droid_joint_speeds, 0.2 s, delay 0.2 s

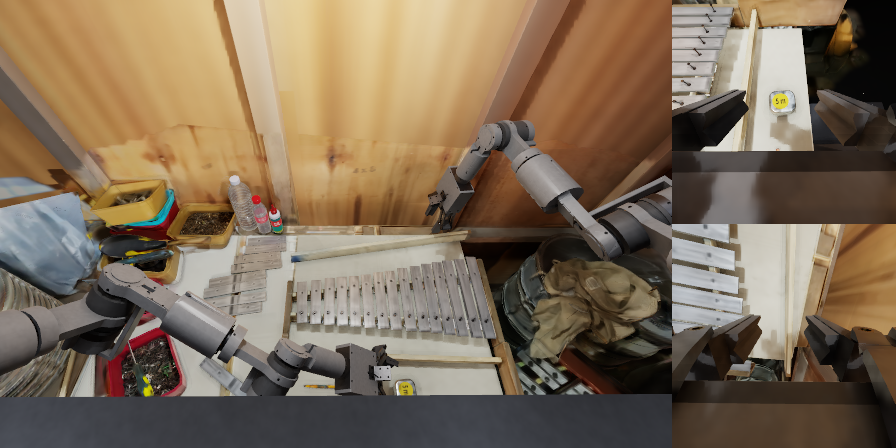R joints 148 -72 -109 -35 38 83 -85, 705 -305 174, 8 10 -99, 98 15 9, 49. L joints 46 97 14 -77 -14 34 -42, 252 -143 135, -1 -63 -77, -100 2 -1, 72. Torso joints 79. Base. Camera 107 1 970, 59 0 -80, 0 -100 0

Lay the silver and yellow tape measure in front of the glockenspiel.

[0.00, 0.00, 0.00, 0.00, 0.00, 0.00, 0.00, 0.34, 0.00, -0.01, 0.00, -0.02, 0.00, 0.01, 0.00, 0.00, 0.000, 0.000, 0.000, 0.00]
